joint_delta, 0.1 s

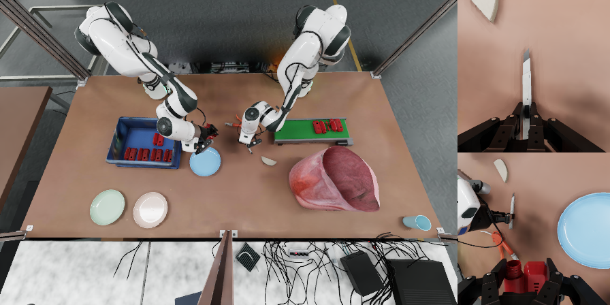R joints 6 25 31 -103 19 124 -10, 471 -80 211, -26 38 -89, 50 -73 -46, 64. L joints -34 31 -10 -119 9 149 -75, 419 126 17, 0 0 -100, 42 -91 0, 14. Camera 869 24 1056, -34 -1 -94, 0 100 -2

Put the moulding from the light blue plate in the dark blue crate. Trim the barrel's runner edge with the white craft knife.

R500500500500500500500460 L500500500500500500500540
